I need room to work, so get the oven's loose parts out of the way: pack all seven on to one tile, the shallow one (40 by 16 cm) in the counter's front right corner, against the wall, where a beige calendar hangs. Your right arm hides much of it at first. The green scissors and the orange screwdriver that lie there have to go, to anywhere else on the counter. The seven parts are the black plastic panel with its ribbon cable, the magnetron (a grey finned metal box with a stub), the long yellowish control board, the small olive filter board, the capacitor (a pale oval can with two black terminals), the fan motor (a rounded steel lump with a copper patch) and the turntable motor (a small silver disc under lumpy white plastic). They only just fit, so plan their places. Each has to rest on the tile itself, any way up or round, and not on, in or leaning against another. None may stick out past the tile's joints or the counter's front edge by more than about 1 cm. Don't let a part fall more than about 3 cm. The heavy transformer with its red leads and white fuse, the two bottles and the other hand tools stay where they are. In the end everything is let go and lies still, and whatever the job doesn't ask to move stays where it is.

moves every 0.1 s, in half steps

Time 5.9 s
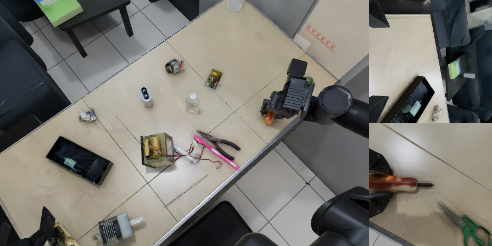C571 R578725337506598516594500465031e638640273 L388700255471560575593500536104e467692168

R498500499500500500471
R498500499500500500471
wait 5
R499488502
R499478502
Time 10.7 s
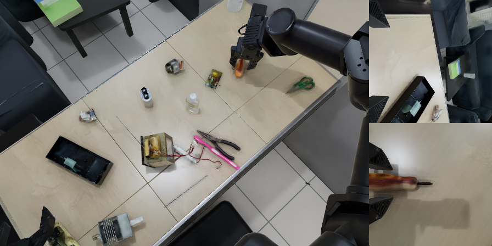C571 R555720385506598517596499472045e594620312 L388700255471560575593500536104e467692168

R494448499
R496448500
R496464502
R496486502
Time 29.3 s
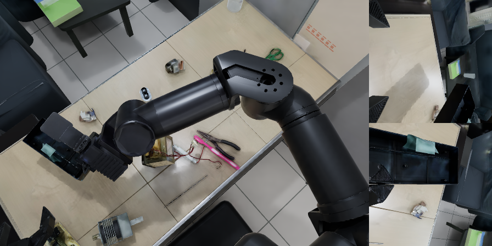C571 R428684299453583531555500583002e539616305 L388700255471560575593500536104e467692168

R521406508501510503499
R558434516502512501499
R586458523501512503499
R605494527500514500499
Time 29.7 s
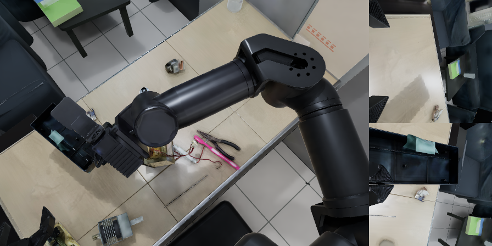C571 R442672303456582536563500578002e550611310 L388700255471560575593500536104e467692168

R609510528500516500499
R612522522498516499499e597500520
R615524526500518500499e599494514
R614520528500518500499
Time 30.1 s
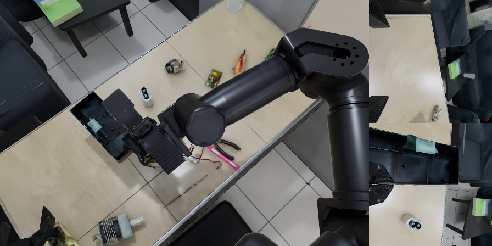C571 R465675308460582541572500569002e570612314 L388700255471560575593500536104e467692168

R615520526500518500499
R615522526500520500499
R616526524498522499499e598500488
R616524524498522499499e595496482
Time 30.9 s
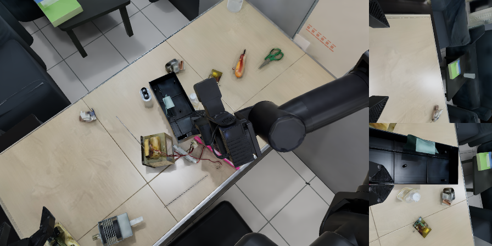C571 R512683320476582553591501541002e610617305 L388700255471560575593500536104e467692168

R616524524498528499499
R616524524498530499499
R616524524498532499499
R616524524498534499499
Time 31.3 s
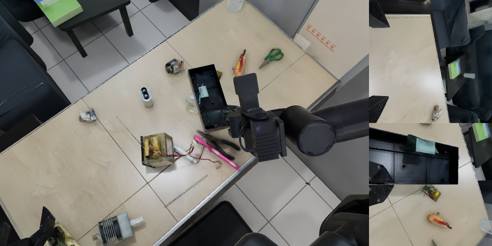C571 R535687326488582556598501520002e628620292 L388700255471560575593500536104e467692168

R616524524498534499499
R617524523498534499499
R616524524498536499499
R616522524500538500499e544520422
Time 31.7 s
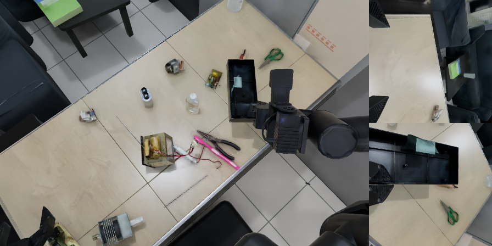C571 R559691332503582557600500494002e640622277 L388700255471560575593500536104e467692168

R616522524500538500499e539520423
R615520526499538502499
R615518529500538500499
R616520527500540500499
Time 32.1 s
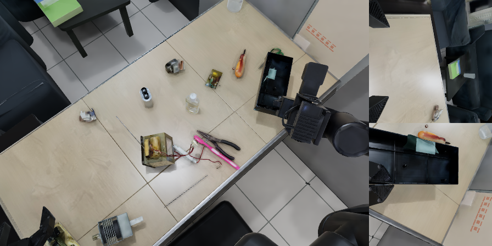C571 R582695337518582554594501467002e646625263 L388700255471560575593500536104e467692168

R615520526500542500499
R616524524498542499499
R615526526498540499499
R600542524500540500499
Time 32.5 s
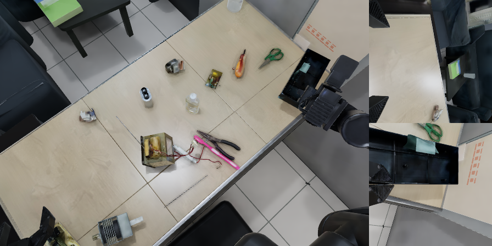C571 R606700343533582546580501440002e647626259 L388700255471560575593500536104e467692168

R584558519501538498499
R548566510499530497499e485496549
R523564504498524499499e479494562
R508552498498514499499
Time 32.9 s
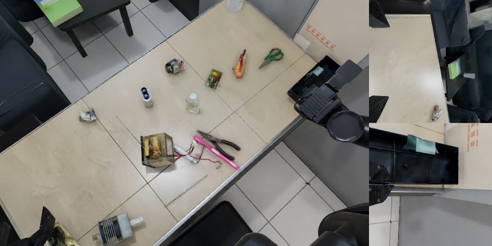C571 R615712345542582538565501424002e644626267 L388700255471560575593500536104e467692168

R505538499499510497499
R501520498
R497506501
hold
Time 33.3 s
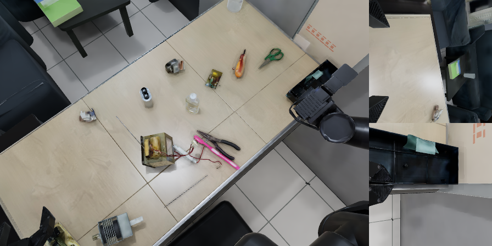C571 R615716344544582536563500422002e642626271 L388700255471560575593500536104e467692168

hold
hold
R503506507
R509516508
R510524506
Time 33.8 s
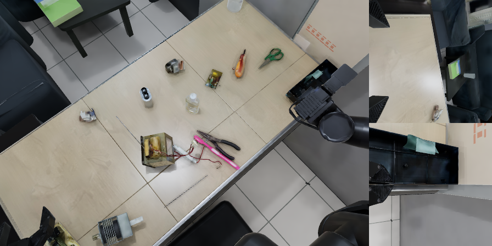C571 R616718346544582536563501422002e642626272 L388700255471560575593500536104e467692168

R510526503
R503520502
R501514498
R500506500
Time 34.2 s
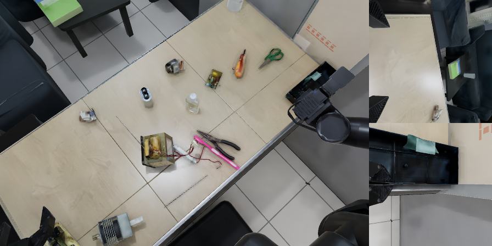C571 R617721346544582536563500422002e641626274 L388700255471560575593500536104e467692168

hold
hold
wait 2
R500500500500498500516
R500500500500498500516
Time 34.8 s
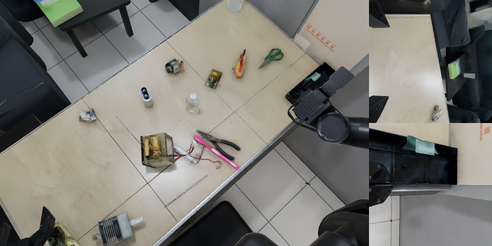C571 R617722346544582537563500423008e641626273 L388700255471560575593500536104e467692168

R500492500500500500513
R501486498500500500505
R501460498
R501440498
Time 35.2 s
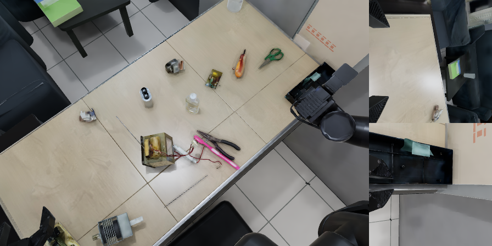C571 R617716346544582536563500423017e643626270 L388700255471560575593500536104e467692168

R499430502
R499428502
R501456503
R501484503
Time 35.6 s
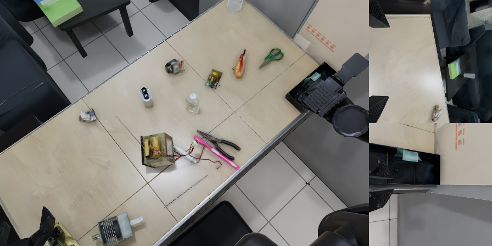C571 R617705346544582537563501423017e645626265 L388700255471560575593500536104e467692168

Re501492503
Re500492504
hold
hold
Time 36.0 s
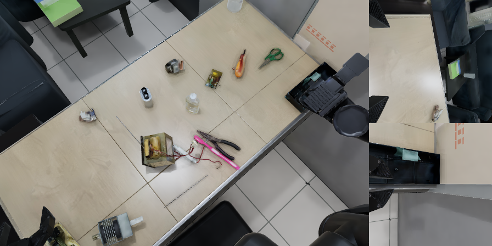C571 R617705346544582537563501423017e645625265 L388700255471560575593500536104e467692168

hold
hold
hold
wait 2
R484502504499500502525
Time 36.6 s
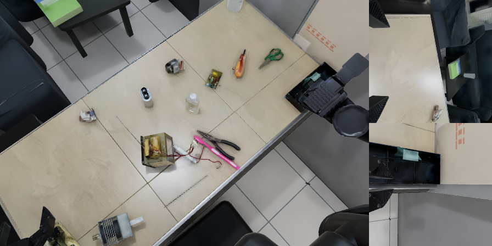C571 R617705346544582537563501423020e645625266 L388700255471560575593500536104e467692168

R468502511499498502525
R446502521495494504519
R429504525493490508507
R410500535492486509500
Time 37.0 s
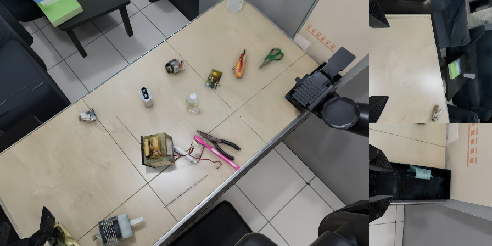C571 R604706350538586535567500426041e640624275 L388700255471560575593500536104e467692168

R399502538492484509500
R395500544492484509500
R397502541489484510500
R396500543490484508500
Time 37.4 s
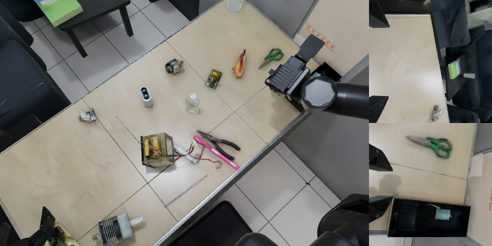C571 R583708357528591531575500434042e630621289 L388700255471560575593500536104e467692168

R395498544492484509500
R395498544490482508500
R397498544490484508500
R396498545490484508500
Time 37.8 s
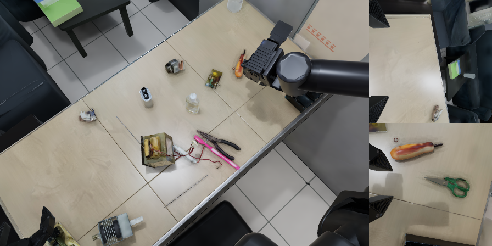C571 R561708365518595526583500444042e616618302 L388700255471560575593500536104e467692168

R398500542489484507500
R399502540490486506500
R397504541490486506500
R410504535490486506500
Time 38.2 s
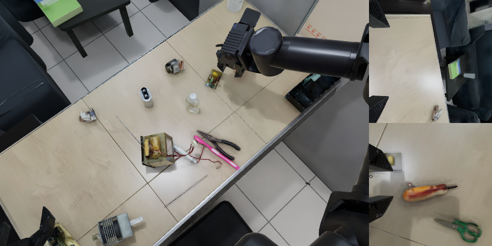C571 R539709372510598519589500454042e599616310 L388700255471560575593500536104e467692168

R425502532491488504500e429524521
R448502525493494503500e451530513
R462508513496496502500
R485506505
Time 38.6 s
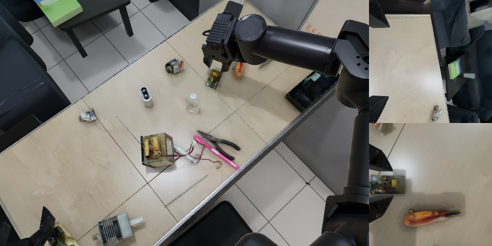C571 R529709376507598516591500459042e588619313 L388700255471560575593500536104e467692168

R495500501
hold
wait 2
R502514501
R503528499497502501500
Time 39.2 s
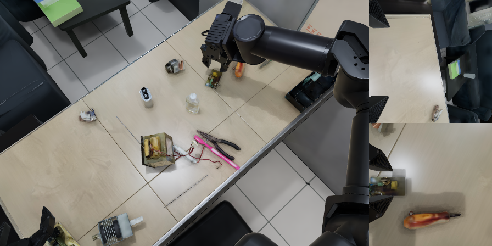C571 R529711376507599516591500459042e587621313 L388700255471560575593500536104e467692168

R504546500
R505556503e492544498
R506554501e495546497
R504552498
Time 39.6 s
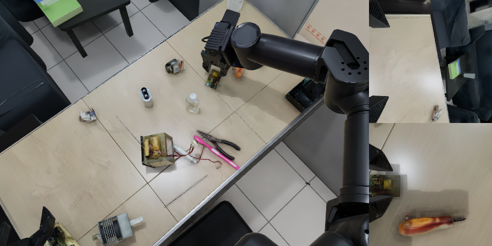C571 R529721377507599515591500458042e585627313 L388700255471560575593500536104e467692168

R503534499
R503522499
R502510501
R502506501e502514497
